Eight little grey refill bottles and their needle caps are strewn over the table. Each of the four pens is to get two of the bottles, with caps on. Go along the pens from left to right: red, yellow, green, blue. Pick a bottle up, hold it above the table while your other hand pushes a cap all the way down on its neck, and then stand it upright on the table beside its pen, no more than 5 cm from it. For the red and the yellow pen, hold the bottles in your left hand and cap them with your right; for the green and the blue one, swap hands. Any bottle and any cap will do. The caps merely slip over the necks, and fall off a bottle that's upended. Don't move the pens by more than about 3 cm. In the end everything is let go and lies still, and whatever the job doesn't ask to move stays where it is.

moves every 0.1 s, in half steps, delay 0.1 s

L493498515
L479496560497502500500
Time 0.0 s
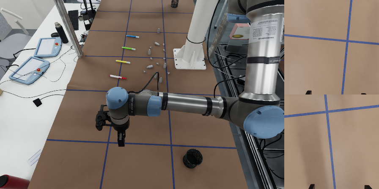C555 R510701730511599496517502598087 L474694319498600494498506600088

L461492627496502498500
L443488711493504497500
L441486798492506499500
L456490754493506497500
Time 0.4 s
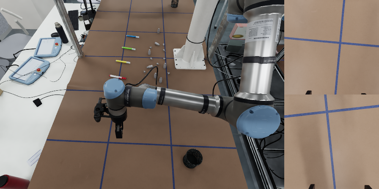C555 R510701730511599496517502598087 L470693332499600492499508600088

L475490811494506499500
L491494733496506501500
L517492798498506501500
L520494730
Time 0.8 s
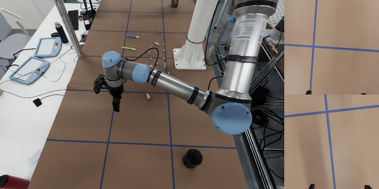C555 R510701730511599496517502598087 L466692365499599489502511599088

L553490797501506502500
L547492730
L586486788506504501500
L573488718
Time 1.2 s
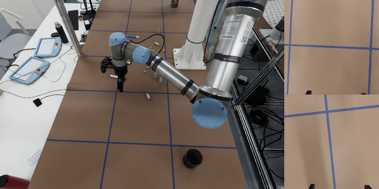C555 R510701730511599496517502598087 L470691397498599489504511599088

L613480763507504500500
L592482700507502500500
L628474733509502499500
L602478673507502500500
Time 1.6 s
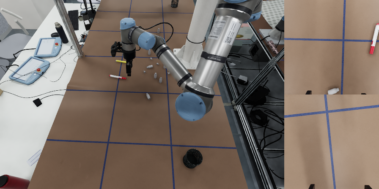C555 R510701730511599496517502598087 L481690426498600492505509600088

L631470692510502497500
L645464689513500498500
L647460677515500497500
L627464643512500496500
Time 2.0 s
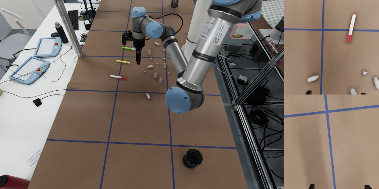C555 R510701730511599496517502598087 L496686449499600495506505600088

L589474596509500499500
L555482556
L528490529
L513494515
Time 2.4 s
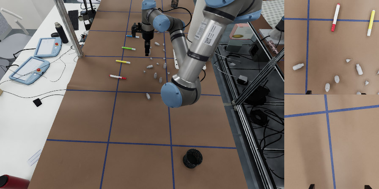C555 R510701730511599496517502598087 L508683462500600500506500600088

L506496508
L504498505
hold
hold
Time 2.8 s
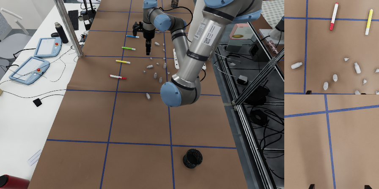C555 R510701730511599496517502598087 L509683464500600500506500600088

hold
R495498489
R477494458504498499500
R454488405509496499500
R432482340515492497500
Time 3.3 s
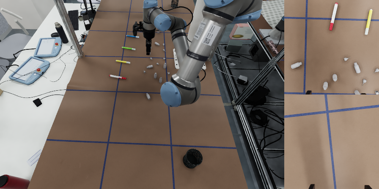C555 R510701728511599496517502598087 L509683464500600500506500600088

R419476270519490499500
R434480301516490498500
R442480251516490501500
R459478204515488504500
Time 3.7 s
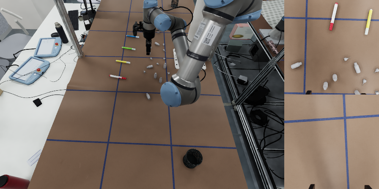C555 R501698707512599503514495599087 L509683464500600500506500600088

R473482253511490505500
R495478205510490507500
R504484280507492507500
R531476231504492509500
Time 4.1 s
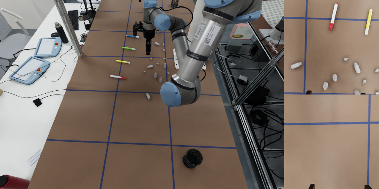C555 R497696675510599509510490599087 L509683464500600500506500600088

R529482297501494509500
R557472247497492510500
R588462218494492512500
R578466269494494509500
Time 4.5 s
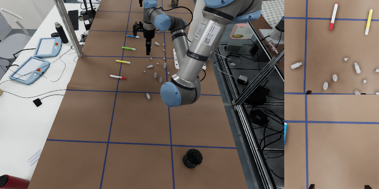C555 R500694646506599511507489599087 L509683464500600500506500600088

R603458256490496510500
R618450267486498508500
R598460321487498507500
R603456332486500505500
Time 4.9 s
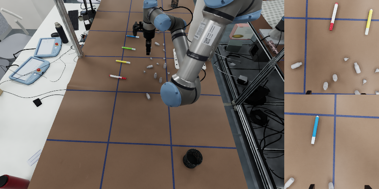C555 R512689616502600507505492600087 L509683464500600500506500600088

R594458361486500505500
R581464390488500504500
R557474425491500501500
R536482454494500502500
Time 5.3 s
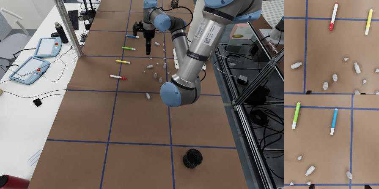C555 R523684599500600502505498600087 L509683464500600500506500600088

R520490476
R509494489
R505496494
R502498496
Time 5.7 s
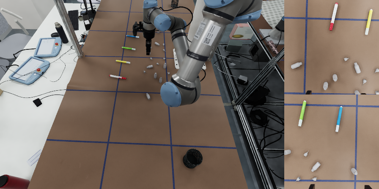C555 R526683595500600500505500600087 L509683464500600500506500600088

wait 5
L498502501
L497506507502504499500
L495514514506510498500
L490526524509520499500
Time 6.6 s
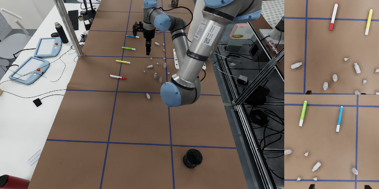C555 R526682594500600500505500600087 L509683464500600500506500600088

L487538534513528498500
L485550541516536498500
L485562548520546498500
L486572552523552498500
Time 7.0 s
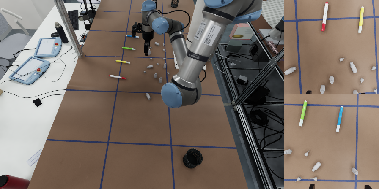C555 R526682594500600500505500600087 L508687468501600505516495599088

L486580552526560499500
L487588551530566501500
L491594549533572501500
L496600542535576504500
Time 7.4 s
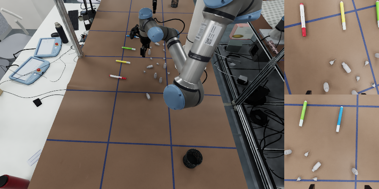C555 R526683594500600500505500600087 L506696474504599515539484591088

L502604533536580506500
L509606523539584509500
L517606510540586511500
L525604497544588513500
